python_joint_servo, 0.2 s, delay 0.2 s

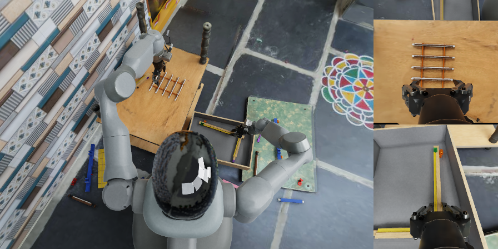R joints 11 45 -99 59 54 9 -34, 482 -277 100, 12 48 -87, 97 -25 -1, 20. L joints 130 77 -61 -46 -55 0 71, 653 193 434, 0 -3 -100, -97 24 -1, 96. Camera -41 0 1533, 36 2 -93, 9 -100 2
right.servo_j([0.194, 0.787, -1.729, 1.023, 0.945, 0.150, -0.592])
right.gripper.move(0.020)
left.servo_j([2.275, 1.352, -1.062, -0.797, -0.960, -0.006, 1.239])
left.gripper.move(0.096)

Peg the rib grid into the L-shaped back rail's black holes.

right.gripper.move(0.000)
left.servo_j([2.290, 1.393, -1.064, -0.759, -0.937, -0.036, 1.261])
left.gripper.move(0.097)
